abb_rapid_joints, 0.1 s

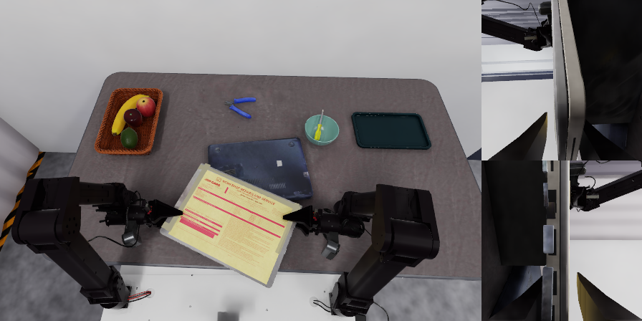R joints -7 104 35 -55 -86 146, 206 -157 95, 9 99 -7, 4 6 100, 24. L joints 5 105 38 -56 86 -144, 211 148 97, 5 -100 -5, 2 5 -100, 23. Camera -32 -40 849, 49 2 -87, 3 -100 -1
T_ROB_R: MoveAbsJ [-7.3,104.2,34.9,-55.0,-85.8,146.4], vmax, fine, tool0;
T_ROB_R: g_MoveTo 23.7;
T_ROB_L: MoveAbsJ [4.8,104.6,37.7,-56.2,86.3,-144.1], vmax, fine, tool0;
T_ROB_L: g_MoveTo 23.0;

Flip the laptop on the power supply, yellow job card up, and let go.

T_ROB_R: MoveAbsJ [-10.4,103.5,33.9,-56.9,-85.6,143.3], vmax, fine, tool0;
T_ROB_R: g_MoveTo 60.5;
T_ROB_L: MoveAbsJ [7.1,105.2,38.3,-59.6,86.0,-140.6], vmax, fine, tool0;
T_ROB_L: g_MoveTo 59.5;
